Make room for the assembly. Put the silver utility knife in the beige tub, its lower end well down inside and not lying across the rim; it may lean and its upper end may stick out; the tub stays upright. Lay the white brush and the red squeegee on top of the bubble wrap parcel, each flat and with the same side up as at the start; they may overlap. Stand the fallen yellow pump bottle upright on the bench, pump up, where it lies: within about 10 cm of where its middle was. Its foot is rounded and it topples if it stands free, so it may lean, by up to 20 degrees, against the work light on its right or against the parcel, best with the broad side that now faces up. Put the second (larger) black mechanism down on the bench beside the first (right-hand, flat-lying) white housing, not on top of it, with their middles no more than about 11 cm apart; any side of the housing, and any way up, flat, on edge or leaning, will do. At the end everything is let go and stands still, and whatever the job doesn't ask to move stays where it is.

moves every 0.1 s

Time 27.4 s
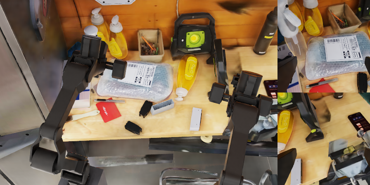C556 R582724403523567570594501467087 L467722438524566572595498470087

L502512497496507508500
L505524494493513516500
L507537492489522523500
L508543491487526527500
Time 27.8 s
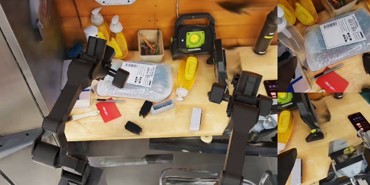C556 R582724403523567570594501467086 L470732436522578558585513450086

L507548495485530528500
L508549498483533527500
L505550503482535525500
L505550505481536522500
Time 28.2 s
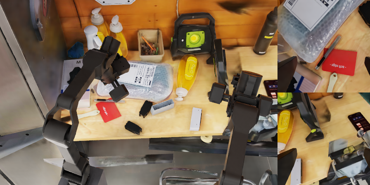C556 R582724403523567570594501467086 L473752435512595528545520413086

L504549507480536518500
L504548507479536516500
L503537506484529511500
L503526505488521507500
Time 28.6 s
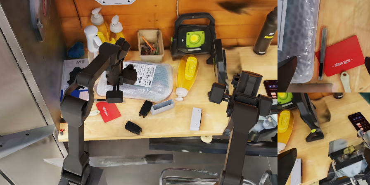C556 R582724403523567570594501467086 L475770436501600499500499400086

L502511503495510503500
L501503501499503500500
hold
hold
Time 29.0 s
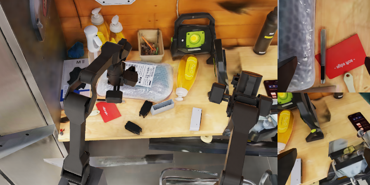C556 R582724403523567570594501467086 L475772437499600496495496400086

hold
hold
L500507502500501500460
L500514504500501500460
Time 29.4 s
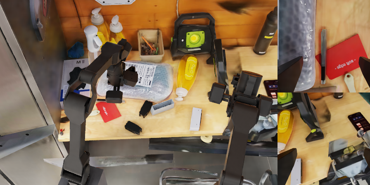C556 R582724403523567570594501467086 L475773437499600497495497400061

L500519506500500501460
L501520506500500501476
L500523505
L500526505
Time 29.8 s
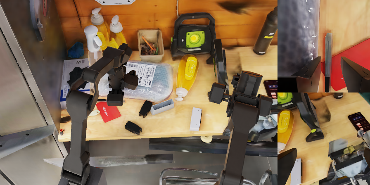C556 R582724403523567570594501467086 L475782439499600496495496400024

L500525503
L500522502
L500516501
L499512500
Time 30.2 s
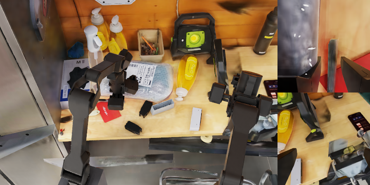C556 R582724403523567570594501467086 L475790439499600496495496400025

L499506500
L500502501
L500500501500500500475
L500501500499500500476
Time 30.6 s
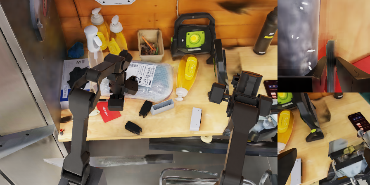C556 R582724403523567570594501467086 L475791439499600496495496400011

L500501500500500500489
L500500500500500500491
L499501500500500500491
L500500500500500500491
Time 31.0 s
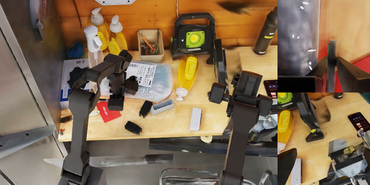C556 R582724403523567570594501467086 L475791439499600497495496400009

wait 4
L505486498
L510473495
L518453493501499499491
L522441492502498499491
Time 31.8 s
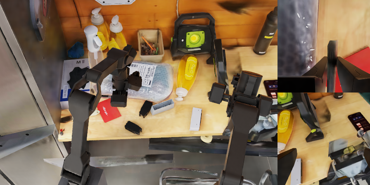C556 R582724403523567570594501467086 L480778438499600497495497400009

L528440510509488497491
L529446526514478495491
L530456543520468491491
L529463550522465488491
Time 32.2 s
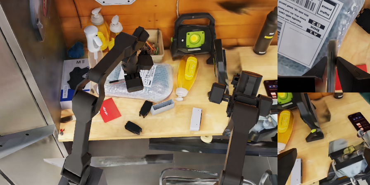C556 R582724403523567570594501467086 L491759450503598517528516405009

L529468554522463484491
L529467555522463481491
L530468556521463476491
L531471557521463473491
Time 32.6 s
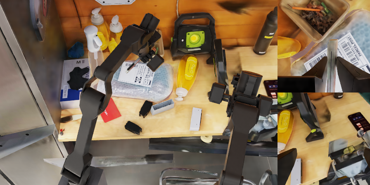C556 R582724403523567570594501467086 L503747472510586550575526440009

L530476557521466471491
L528480556521469470491
L523483560525478471491
L518485564529484474491
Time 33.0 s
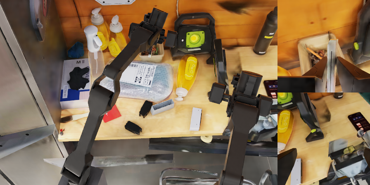C556 R582724403523567570594501467086 L513742496514560579598504480009

L509502560529492484491
L503515553526497492491
L501531534515499498491
L500538519506500500491
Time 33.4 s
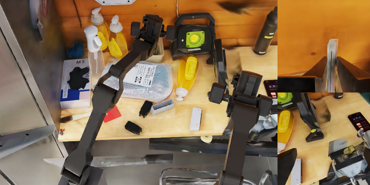C556 R582724403523567570594501467086 L514751514515534593599500485009

L502534508
L502529506
L500519504
L500513502
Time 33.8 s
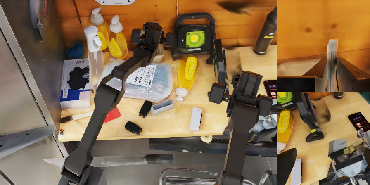C556 R582724403523567570594501467086 L515761516515533593599499484009

L500505501
L501503500
L501502500500500500527
L501502499500500500527
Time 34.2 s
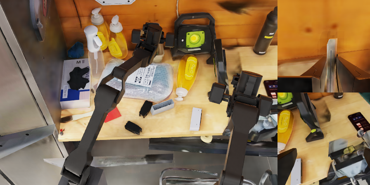C556 R582724403523567570594501467086 L514762516515533593599499484023

L500503500499500500524
hold
L500497500
hold
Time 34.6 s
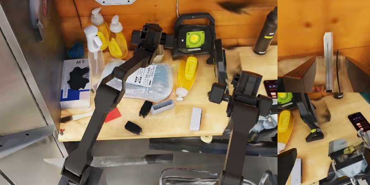C556 R582724403523567570594501467086 L514763516515533593599499484036

hold
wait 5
L499496487495500501500
L498492474491500502500
L497487454484500502500
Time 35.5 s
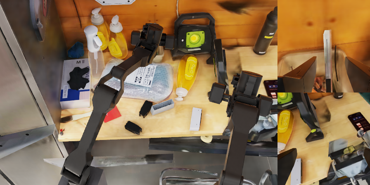C556 R582724403523567570594501467086 L514760509514542590599499484036

L495484442479500503500
L486491436476499502506
L479499437476498500506
L470511441476495498511
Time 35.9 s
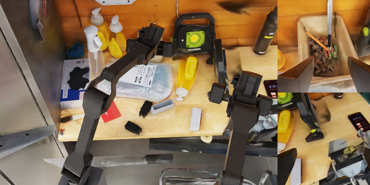C556 R582724403523567570594501467086 L508756484511568573599496488044

L465518444476494497507
L462521446476492496513
L461520446476491496508
L461519445476489497513
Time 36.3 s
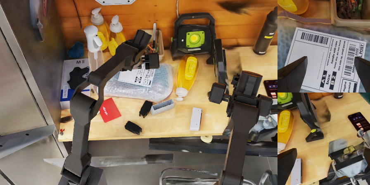C556 R582724403523567570594501467086 L492762462507587548599490503061

L461520445476487498507
L462519445477486498513
L461519445477485498507
L462518446477484499512
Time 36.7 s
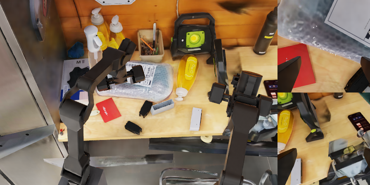C556 R582724403523567570594501467086 L476768439502598519596493527077

L463517446477483499507
L471513459482485500509
L480510470487489500500
L491505486494495500500
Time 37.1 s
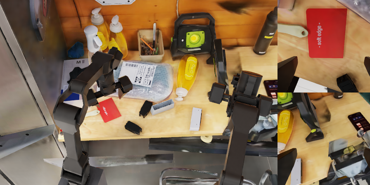C556 R582724403523567570594501467086 L465772424500600497589501545085

L497502495
hold
hold
L502511500
L503524500501501500500
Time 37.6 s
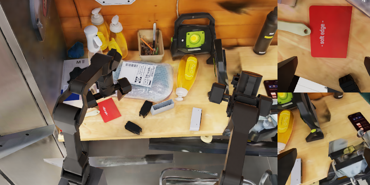C556 R582724403523567570594501467086 L465775423500600497589501545085

L502532499
L501534499
L500529499
L500524499
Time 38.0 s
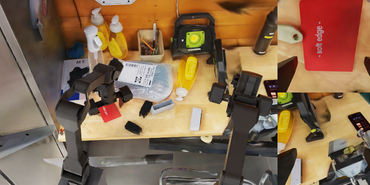C556 R582724403523567570594501467086 L466787423500600497590501544085

L501516500
L500512500
L500506499
L500502499
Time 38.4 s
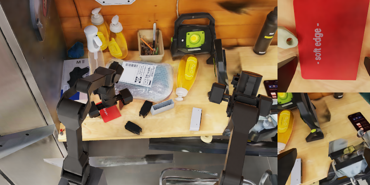C556 R582724403523567570594501467086 L466790423500600498590501544085

L500501499500501500495
L499501499500501500495
L499501499499500500494
L500501499499500500494
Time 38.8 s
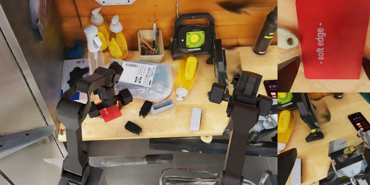C556 R582724403523567570594501467086 L466790423501600497590501544077

L500500500500500500494
L500501499500500500494
L500501499500500500495
L499500500500500500495
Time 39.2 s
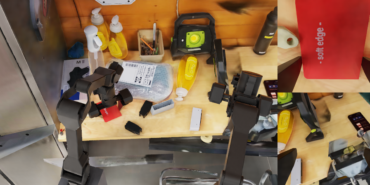C556 R582724403523567570594501467086 L466790423501600498590500544074

L500500500500500500507
hold
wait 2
L500488494
L501477489
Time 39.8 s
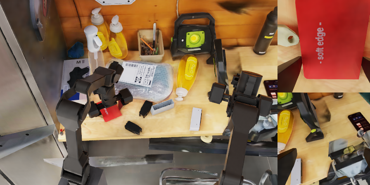C556 R582724403523567570594501467086 L466788422501600498590500544074

L501458483
L502446480
L515449500503499498500
L527459520504498497500
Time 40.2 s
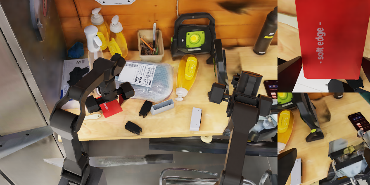C556 R582724403523567570594501467086 L470770419501600499589499545074

L536476540506498496500
L538489548506497497500
L539495552506496496500
L538494553507495495500
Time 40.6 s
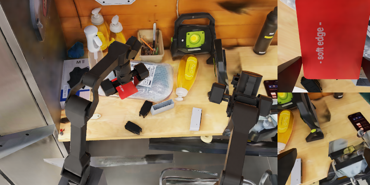C556 R582724403523567570594501467086 L485766438506600507587492548074

L536494548506495496500
L533495545505496496500
L528501538503497497500
L523508532502497498500
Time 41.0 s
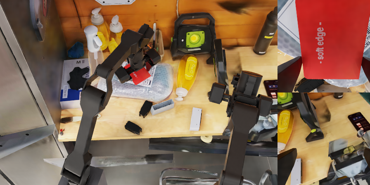C556 R582724403523567570594501467086 L497767455509599513584485552074

L513515518499497500500
L505520507497499501500
L501517501497500501500
L500512500
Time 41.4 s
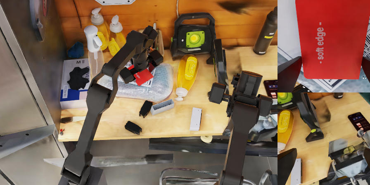C556 R582724403523567570594501467086 L499774458508599510583488554074

L500505500
hold
L500500500499500501514
L500500500499500501513
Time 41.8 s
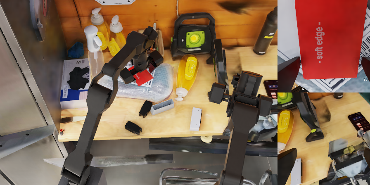C556 R582724403523567570594501467086 L500775458508599510583488554083

L500499500500500500509
hold
hold
hold
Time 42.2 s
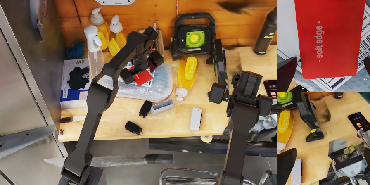C556 R582724403523567570594501467086 L500775458508599509583489554085

hold
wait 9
L499486499502500499500
L498473497503500499500
L479474484501486502500
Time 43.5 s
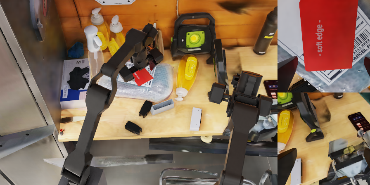C556 R582724403523567570594501467086 L499768456508599512582487556085

L460484471498472506500
L447500463496461509500
L444509463496459510500
L443513462497458511500
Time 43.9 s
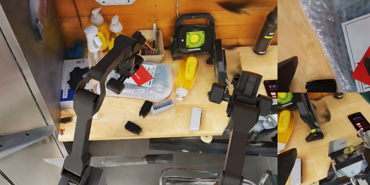C556 R582724403523567570594501467086 L478768442489599506545500589085

L443513462498457511500
L444511462499457512500
L446511463499457513500
L458508472500466510500
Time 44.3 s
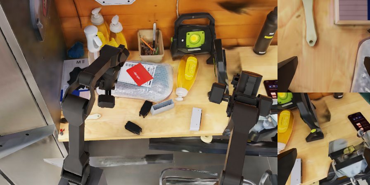C556 R582724403523567570594501467086 L457771427471595493487503599085

L470506479500476507500
L486502490500489504500
L496501496500496502500
hold
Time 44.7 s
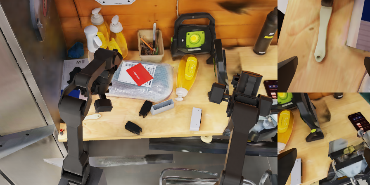C556 R582724403523567570594501467086 L452772423467594489472502596085

hold
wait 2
L495510495501504496495
L491521490501508493495
L489529488501509493490
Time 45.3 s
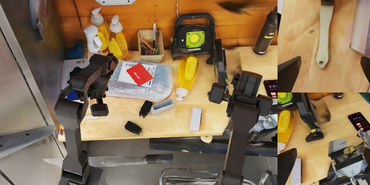C556 R582724403523567570594501467086 L450778421472596492479502598076

L490531488502508493490
L491528493501505496495
L493523496500502498490
L496515500501501500490
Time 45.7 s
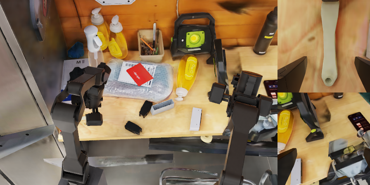C556 R582724403523567570594501467086 L447787418477597494485502599055

L497512499500500500490
L499506500500500500491
L500502499500500500490
L500500500500500500490
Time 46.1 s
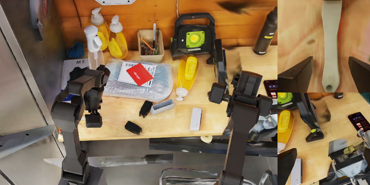C556 R582724403523567570594501467086 L446790417477597494485502599042

L500500500500500500490
L500500500500500500490
L500500500500500500490
L500500500500500500490
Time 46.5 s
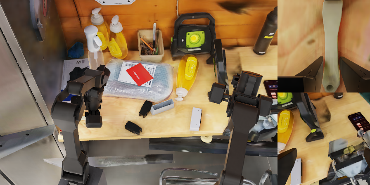C556 R582724403523567570594501467086 L446790417477597494485502599019

L500500500500500500491
L500500500500500500495
L500500500500500500495
L500500500500500500491
